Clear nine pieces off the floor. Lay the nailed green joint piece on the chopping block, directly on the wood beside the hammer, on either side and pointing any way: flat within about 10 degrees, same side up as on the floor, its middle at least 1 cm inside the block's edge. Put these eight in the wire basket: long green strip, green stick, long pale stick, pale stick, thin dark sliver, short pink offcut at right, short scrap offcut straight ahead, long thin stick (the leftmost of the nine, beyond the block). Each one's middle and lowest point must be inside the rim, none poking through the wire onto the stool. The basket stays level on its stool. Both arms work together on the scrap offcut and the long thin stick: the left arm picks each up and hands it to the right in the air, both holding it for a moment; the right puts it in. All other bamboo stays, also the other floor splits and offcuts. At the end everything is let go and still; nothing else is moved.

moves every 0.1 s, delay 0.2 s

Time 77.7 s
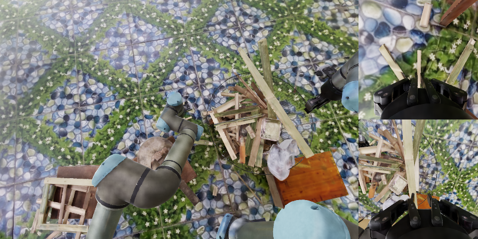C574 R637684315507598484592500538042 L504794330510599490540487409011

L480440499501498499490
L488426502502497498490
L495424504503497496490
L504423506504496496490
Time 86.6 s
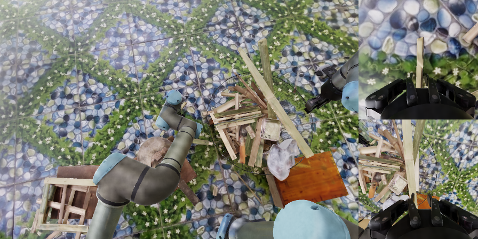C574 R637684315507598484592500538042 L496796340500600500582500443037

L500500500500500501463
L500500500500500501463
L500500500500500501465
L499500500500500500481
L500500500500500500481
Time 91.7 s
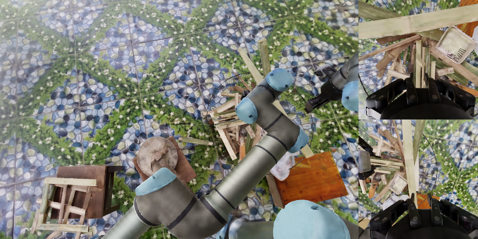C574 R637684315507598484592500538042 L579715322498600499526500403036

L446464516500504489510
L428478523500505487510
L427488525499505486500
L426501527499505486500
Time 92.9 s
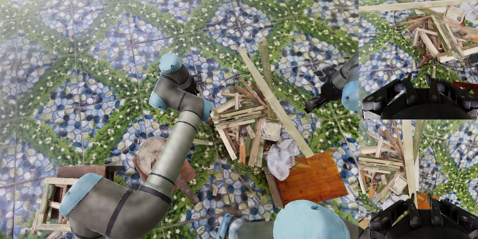C574 R637684315507598484592500538042 L525724342542591497509493401046

L507578504503500491500
L513578502503500492500
L516578502503500493500
L524573501503500496500
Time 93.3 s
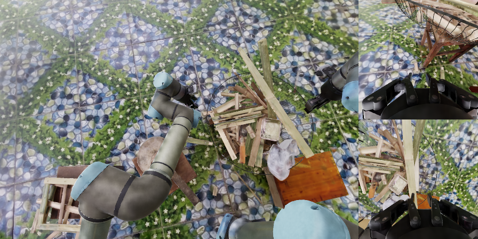C574 R637684315507598484592500538042 L527752344554584500507495400046

L530568501503500498500
L530552500
L526540500502499501500
L515519500
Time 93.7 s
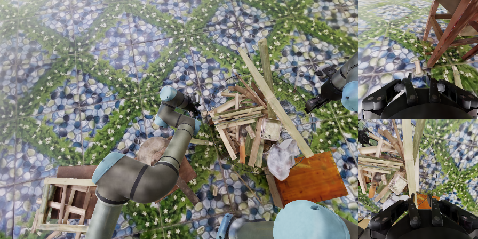C574 R637684315507598484592500538042 L535778344558582503507499400046

L507508500
hold
hold
L511507500
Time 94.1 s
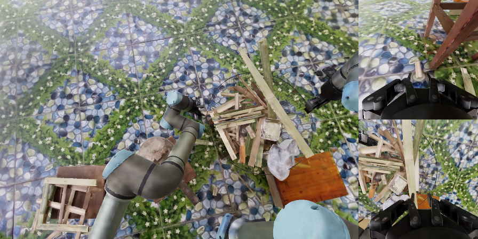C574 R637684315507598484592500538042 L541785344557582505508500400046

L522513500
L525519501
L519519501
L509517501
L504514500
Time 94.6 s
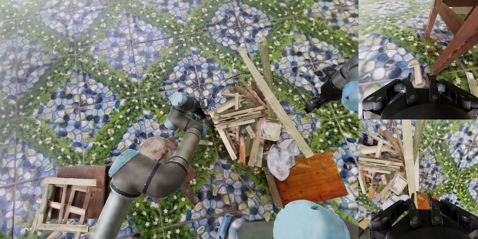C574 R637684315507598484592500538042 L547790344557582505508500400046

L500508500
L500504501
hold
hold
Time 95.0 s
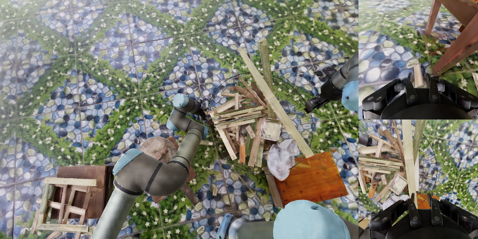C574 R637684315507598484592500538042 L549794344557582505508500400046

hold
hold
L500500500500500500460
L500500500500501500460
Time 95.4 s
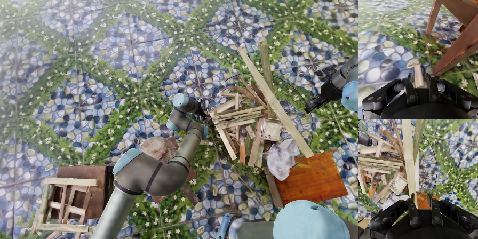C574 R637684315507598484592500538042 L549794345557582505508500400046

L500500500500500500460
L500500500500500499473
L499500500500500499475
L500500500500500500475
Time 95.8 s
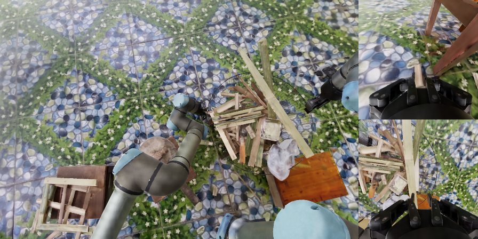C574 R637684315507598484592500538042 L549794345557582505508500400026

L499500500500500500475
hold
hold
hold
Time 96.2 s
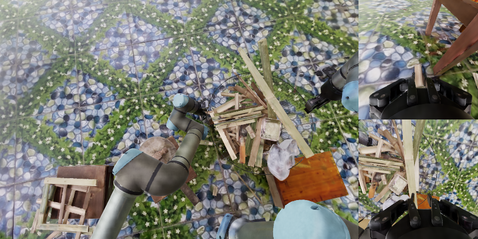C574 R637684315507598484592500538042 L549794345557582505508500400026

L492490499
L484481499
L472463502499500499490
L466452505497500497490
L463440509496500495490
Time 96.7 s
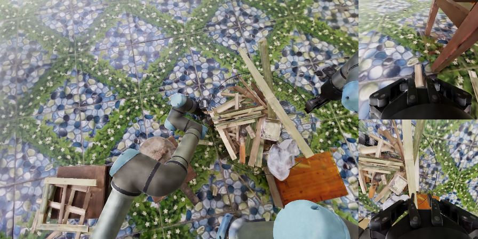C574 R637684315507598484592500538042 L545791344557582504508500400026

L465435511497500494490
L472430514498499495490
L476428514498498495490
L482426515499497496490
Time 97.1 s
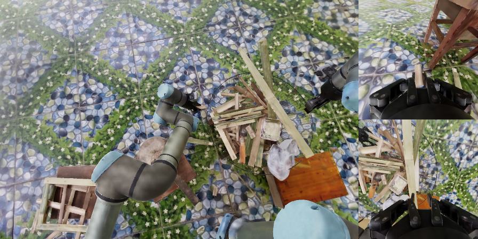C574 R637684315507598484592500538042 L532771347562579501508495400026

L485424515499497496490
L491423514500497497490
L494423514500497497490
L500423510501497497490
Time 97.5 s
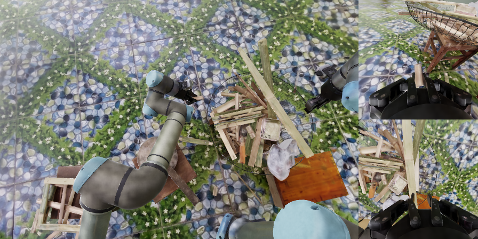C574 R637684315507598484592500538042 L526745352565576501511492401026

L504422508501498498490
L518426498
L530431491
L547448477502501502490
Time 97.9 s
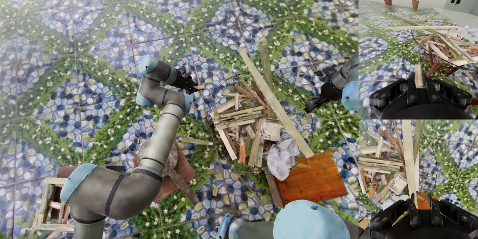C574 R637684315507598484592500538042 L526719355567574504514492401026

L555461471503502503490
L562477463503503504490
L563483462502503504490
L563491460502504505490
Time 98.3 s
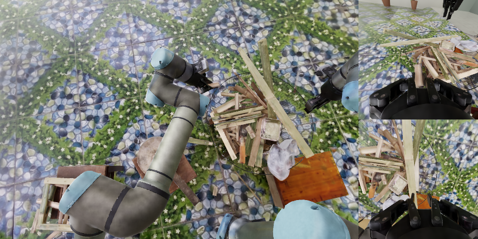C574 R637684315507598484592500538042 L542701347565576504513495401026

L564495460502504505490
L562505460502504505490
L561510461502504504490
L548521469502503503490
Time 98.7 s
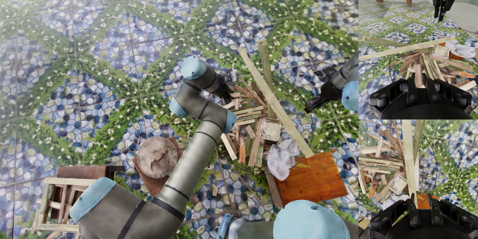C574 R637684315507598484592500538042 L565699333561579503508497400026

L536528477502503502490
L517532489
L509530494
L501517499
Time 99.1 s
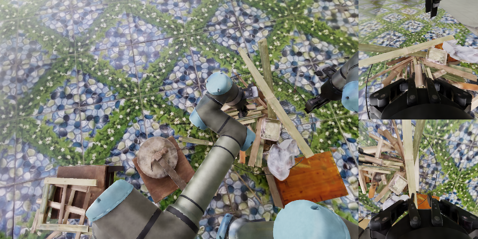C574 R637684315507598484592500538042 L581707323558582503505500400026

L501508499
L501500500500500500518
L501500500500500500518
L501500500500500500518
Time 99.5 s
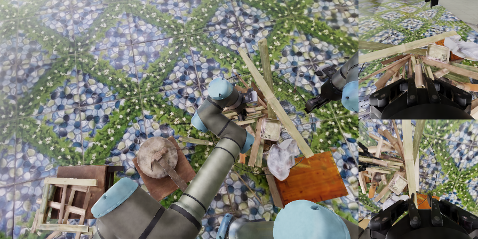C574 R637684315507598484592500538042 L582712322558582503504500400026

L501500500500500500509
hold
hold
hold
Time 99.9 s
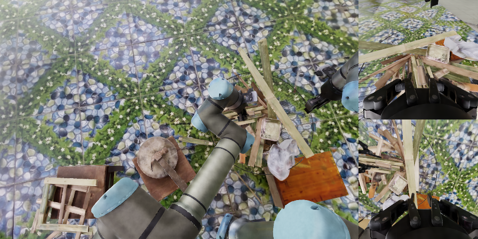C574 R637684315507598484592500538042 L582713322557582503504500400043

hold
L494486500499499500500
L488472499
L467460499492494501460
L450458500487490502460
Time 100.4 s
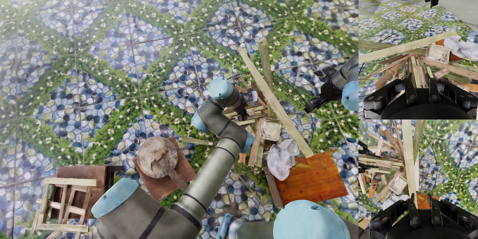C574 R637684315507598484592500538042 L581711322557582502505499400043

L433471500479484504460
L429483499476482505476
L426499498472478507494
L427506498472477508500
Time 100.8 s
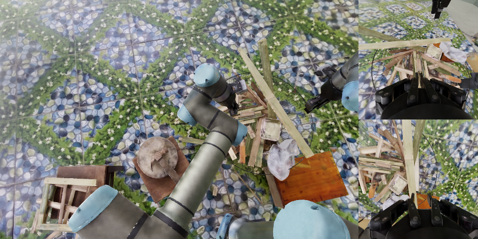C574 R637684315507598484592500538042 L563700322554584494518481403004

L430517497471476510500
L432524496471476511500
L439539495469475514500
L444547494469475515500
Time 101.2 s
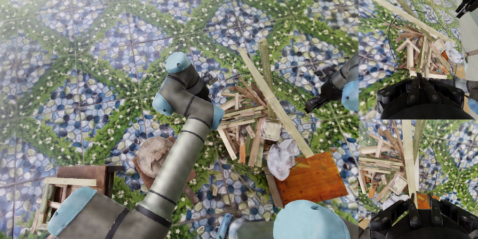C574 R637684315507598484592500538042 L537703320549584479547453425001

L456558492470475518500
L463563491471476519500
L474568489473477521500
L478569489474477521500
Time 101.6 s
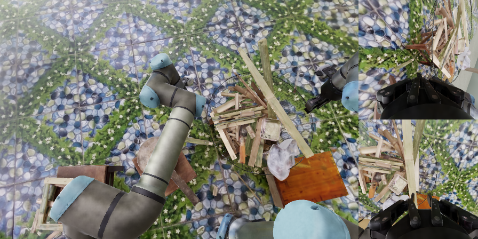C574 R637684315507598484592500538042 L518721317542582461575444465001

L483570486477479522500
L485570485478480522500
L487570481481484522500
L489570479482485522500
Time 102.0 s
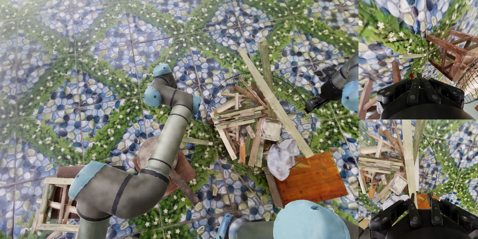C574 R637684315507598484592500538042 L511746313534577446592462505001

L492565474486489519500
L494561472489491516500
L496548474494496511500
L497538478496498508500
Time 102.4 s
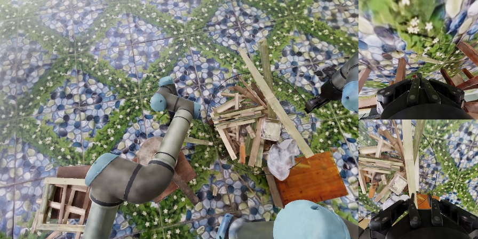C574 R637684315507598484592500538042 L507770305525572435596490527001

L499520487498500504500
L499509494
hold
hold
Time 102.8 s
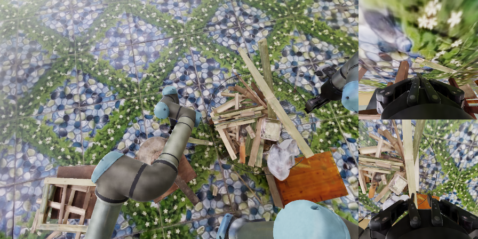C574 R637684315507598484592500538042 L506782298521570432596501529001

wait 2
L506509492
L512518484
L511525481
L506523485
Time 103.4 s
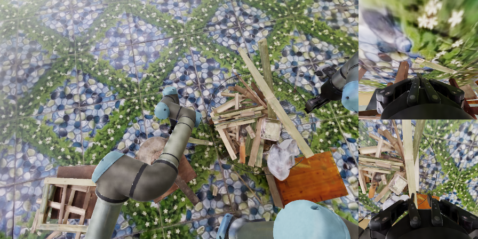C574 R637684315507598484592500538042 L507784296520570432596501529001

L501520492
L501516496
L501509499
L501503500
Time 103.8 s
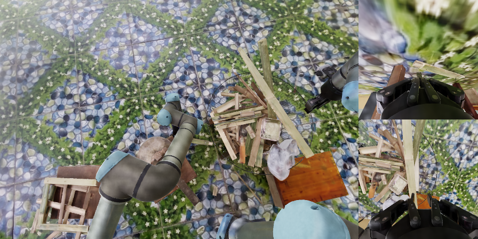C574 R637684315507598484592500538042 L509792292520570432596501529001

L502500511
L502500521
L504500530
L503500528
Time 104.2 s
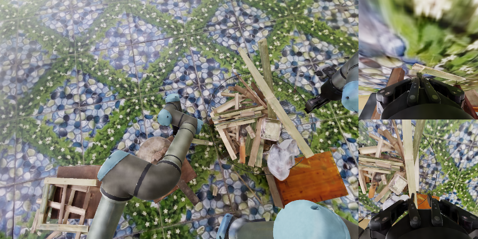C574 R637684315507598484592500538042 L510794293520570432596501529001

L506500529
L507500530
L510500529
L511501527
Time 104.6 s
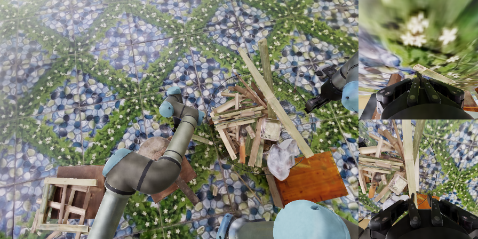C574 R637684315507598484592500538042 L511794304520570432596501529001

L511501522
L511500519
L507500509
L504500503
